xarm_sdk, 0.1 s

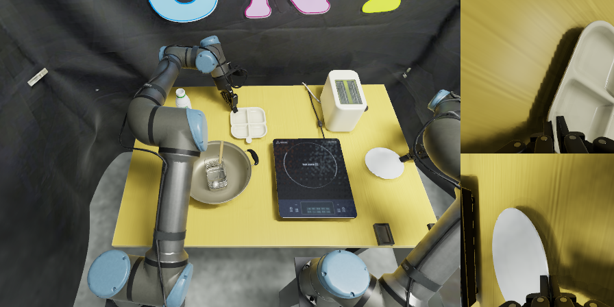R 449 -697 23, -13 75 -64, 11 -63 -77, 3. L 717 -26 23, -40 -33 -85, -71 -47 52, 8. Camera -118 -33 999, 53 2 -85, 0 -100 -2
right.set_servo_cartesian([449.3, -697.0, 23.0, -130.1, 0.2, 9.9])
right.set_gripper_position(32)
left.set_servo_cartesian([717.2, -25.9, 23.4, 148.5, -2.8, -55.1])
left.set_gripper_position(76)

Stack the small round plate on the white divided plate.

right.set_servo_cartesian([449.3, -697.0, 23.1, -130.1, 0.3, 9.8])
right.set_gripper_position(0)
left.set_servo_cartesian([717.2, -25.9, 23.5, 148.5, -2.8, -55.1])
left.set_gripper_position(217)
